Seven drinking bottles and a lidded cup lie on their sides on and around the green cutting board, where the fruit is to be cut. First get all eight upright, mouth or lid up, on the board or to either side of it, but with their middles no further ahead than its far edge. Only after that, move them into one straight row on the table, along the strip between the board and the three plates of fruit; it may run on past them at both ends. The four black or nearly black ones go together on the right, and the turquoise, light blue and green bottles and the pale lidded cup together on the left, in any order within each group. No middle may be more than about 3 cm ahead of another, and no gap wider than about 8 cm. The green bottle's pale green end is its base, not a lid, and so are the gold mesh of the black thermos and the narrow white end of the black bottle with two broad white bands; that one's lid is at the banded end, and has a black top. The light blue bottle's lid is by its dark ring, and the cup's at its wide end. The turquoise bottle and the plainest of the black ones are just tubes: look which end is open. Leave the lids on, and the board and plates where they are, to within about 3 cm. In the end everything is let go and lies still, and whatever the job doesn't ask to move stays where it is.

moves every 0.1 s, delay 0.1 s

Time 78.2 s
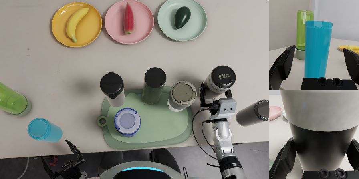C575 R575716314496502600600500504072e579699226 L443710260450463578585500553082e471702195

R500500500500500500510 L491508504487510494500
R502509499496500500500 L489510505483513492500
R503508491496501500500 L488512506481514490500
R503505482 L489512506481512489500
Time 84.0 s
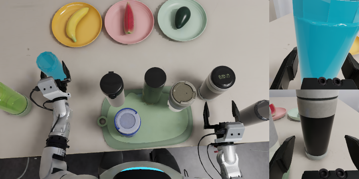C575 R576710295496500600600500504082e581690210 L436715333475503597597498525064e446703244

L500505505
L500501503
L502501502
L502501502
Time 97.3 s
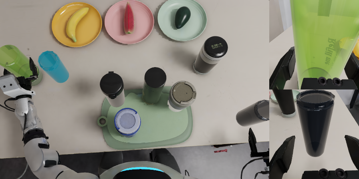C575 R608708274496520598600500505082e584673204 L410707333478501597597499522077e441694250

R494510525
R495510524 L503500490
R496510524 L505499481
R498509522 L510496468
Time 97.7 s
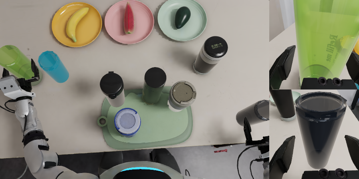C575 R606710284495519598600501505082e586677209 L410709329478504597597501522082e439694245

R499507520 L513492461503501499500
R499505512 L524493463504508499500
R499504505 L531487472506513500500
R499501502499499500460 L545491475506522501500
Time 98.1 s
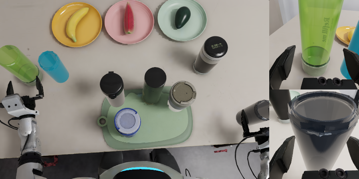C575 R606712288495521598600501504082e587679212 L417710315484504599599501516082e435693230

R499499502499499500460 L557496473504528502500
R499499503500499500460 L565498471503533502500
R499499503500499500460 L569498471502534502500
R500499502500500500460 L569499469501535501500
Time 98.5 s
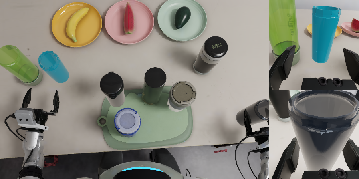C575 R606713289495522598600501505062e587678213 L437710306520501598598502480082e435691222

R500499501500500500460 L569500466500535501500
R500493501 L567500462500535500500
R500487500 L567500459499535500500
R500482501 L565500455499536499500
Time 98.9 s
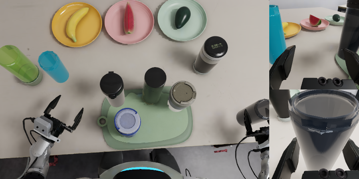C575 R607712288495524597600500505062e587677213 L461710294559501581581502441082e434688219

R499480503 L563500452498536499500
R500485504 L555500453498533499500
R499490503 L550499455498530499500
R500495502 L536500465498523499500
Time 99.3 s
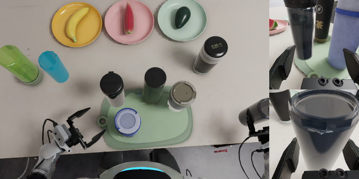C575 R607708288495523597600500505062e588674212 L482709279586501550550502414082e434687219

R500496501 L526500473498517499500
R500497501 L513502485498509499500
R500497501 L506502492498504499500
R500498501 L501501497
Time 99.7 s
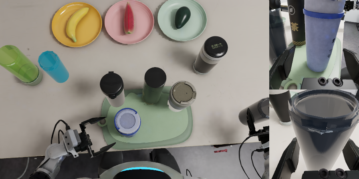C575 R606707288495522597600501505062e588674212 L488709273593500537537501407082e433687220

R500498501 L500502497
L500501498
L500502498
hold
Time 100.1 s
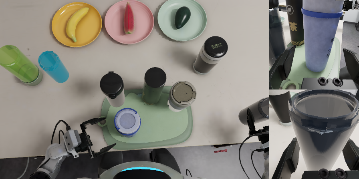C575 R606707289495522597600501505062e588674212 L488709272593501537537500407082e434688220

hold
hold
hold
hold
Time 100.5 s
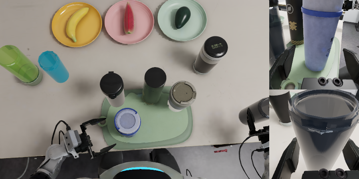C575 R606707289495522597600501505062e588674212 L488710272593500537537500407082e434688220

R500499508
R500498516501499499490
R499499529
R501502536
R499504543497501500490
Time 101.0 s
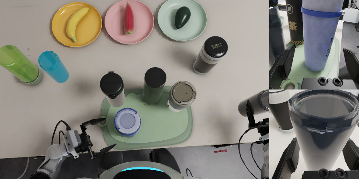C575 R605704299493517598600501507062e589676218 L488709272593500537537500407082e434688220

R499508543496503500490
R497510545496504500490
R496512546495504499490
R495511550495505499490
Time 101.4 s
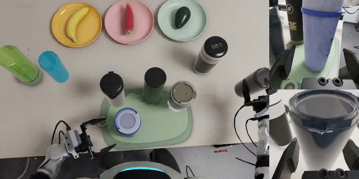C575 R604703314497517599600502503062e589681229 L488709272593500537537500407082e434688220

R493511551495506499490
R493513548495508499490
R493511544496508498490
R494515532496507497490
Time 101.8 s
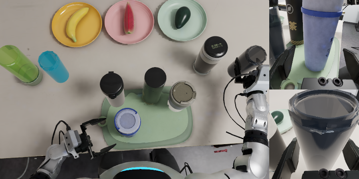C575 R601705332504519598600503496062e584686245 L488709272593500537537500407082e434688220

R497516523497506497490
R498518512497503497490
R498512509500501497490
R497505505500499497490
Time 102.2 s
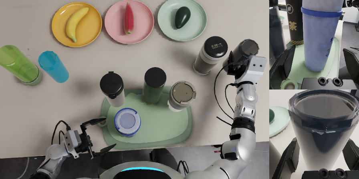C575 R601712339512522597599503487062e578689254 L488709272593500537537500407082e434688220

R496503504499498498490
R493503503498497498490
R494503503498498499490
R493503503498498499490
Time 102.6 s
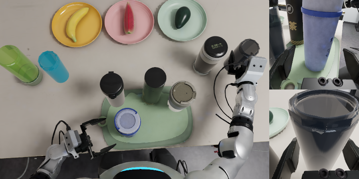C575 R601712340512520597599502488062e577689256 L488709272593500537537500407082e434688220

R493503503498498499490
R493503503498498499490
R495503502
R496503501
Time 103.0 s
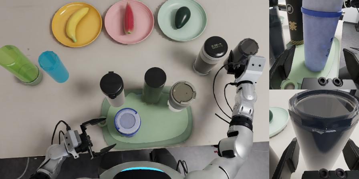C575 R601712340512521597599500488062e577689256 L488709272593500537537500407082e434688220

R497502501
R498502500
R498502500
R499502500
R499502500
R499502500499500500521 L510500503
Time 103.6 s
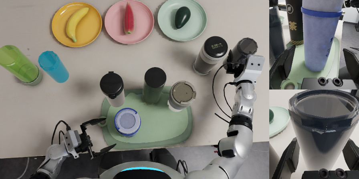C575 R600712341511521597599500489062e577689256 L488709272593500537537500407082e434688220

R500502499499500500521 L520501507
R500501500500500500517 L528502509
R504489502504501499500 L530503509
R503487491504501499500 L529503509
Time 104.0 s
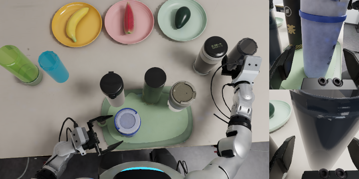C575 R599715340510525596599501490081e578689254 L496709275593499537537500407082e435692222

R502487480503501499500 L528503509
R494485466501499501500 L525502508
R486480461502497502500 L523502506
R478478466498491503500 L514501503
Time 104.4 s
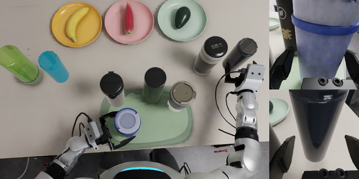C575 R600714328511526596599497489081e584687244 L505710279593500537537499407082e438697226

R473474477496486504500 L507501501
R463464484492478503500 L502500500500500501460
R453462482487473503500 L501499500501500500460
R441457483487470503500 L501498500501500500460
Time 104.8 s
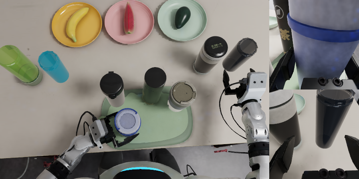C575 R589703320489535593599498513081e589676234 L507710279593501537537499407073e439698227

R434458482487470504500 L501498500501500500460
R429465480489471504500 L501498500501500500460
R428467479493472502500
R426480475496472500500 L500492500
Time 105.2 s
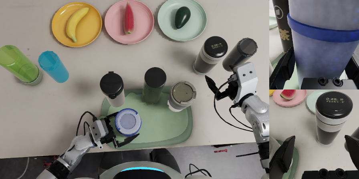C575 R565690314456546577588504547081e590664234 L507710279593501537537499407074e438698227

R426489472498471498500 L500486500
R431497472500473497500 L500482500
R437503472501475497500 L500479502
R456505479501482498500 L500485502
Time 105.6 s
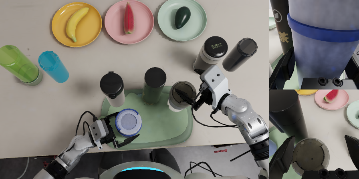C575 R539687304433547557566503575081e590664238 L507707278593503536536500407074e437696227

R470503485501488498500 L500490502
R487502493501495499500 L499494502
R495500497 L499495502
R501499501 L499495502
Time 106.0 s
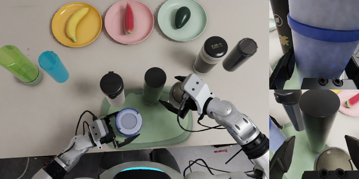C575 R531688300428548550557501582081e590666241 L507706278593503536536500407074e437695227

R502498503 L499495502
R502498503 L499495502
R502498503 L500496501
R502498502 L500498501
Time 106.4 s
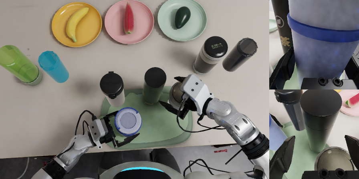C575 R531688300428548550557501582081e590666241 L507705279593501537537500407074e437695227

R501498502
hold
hold
hold
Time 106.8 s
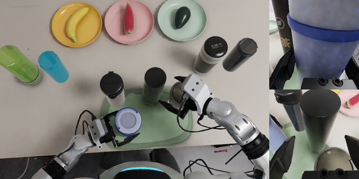C575 R531687300427547550557501582081e590667240 L507705279593501537537500407074e436695227

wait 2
L490500501500496500490
L481500503500492499490
L462499509501483499490
L449496515502476498490
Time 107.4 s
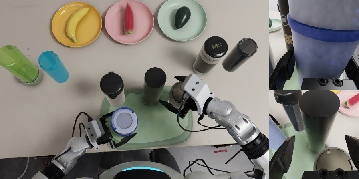C575 R531687300428547550558501582081e590667241 L501705280589501545545499411074e436692223

L438496525503470498490
L434494532504468498490
L437494544504467500490
L441497551502468501490
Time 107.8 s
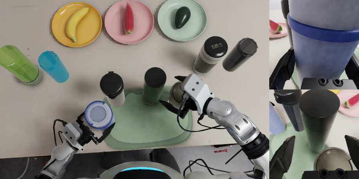C575 R531687300428547550558501582081e590667241 L479704289567498575575499433074e435690219

L453499561500469501490
L460503565498470501490
L474506567497472501490
L482511567495473501490
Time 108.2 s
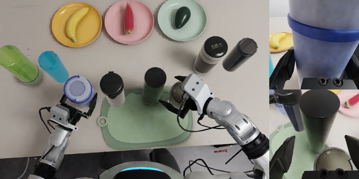C575 R531687300428547550557501582081e590667241 L466702312536494593593498464074e438696227

L492514560494475503490
L497514553494476504490
L497516537496481505490
L498520526497486505490
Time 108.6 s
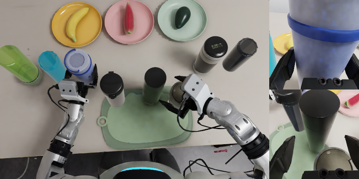C575 R531687300428547550557501582081e590667241 L466705332509499600599495491074e445703241

L496520513498492505490
L498516507500496504490
L498505503502499503490
L500499503502500503490
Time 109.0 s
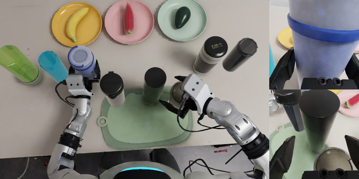C575 R531687300428547550557501582081e590667241 L465712335501501600600497499074e450706245

L501499502501500503490
L501499502
L502498501
L502499501
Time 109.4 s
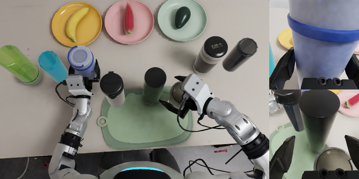C575 R531687300428547550557501582081e590667241 L464712335501501600600498499074e451706246

L501498501
L501498501
hold
hold
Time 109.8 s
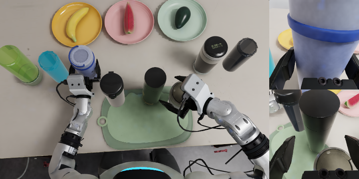C575 R531687300428547550558501582081e590667241 L465712335501501600600499499074e451706246

hold
hold
R494505504 L500499500500500500514
R487510508 L500499500500500500510
R483515512 L500499500500500500508
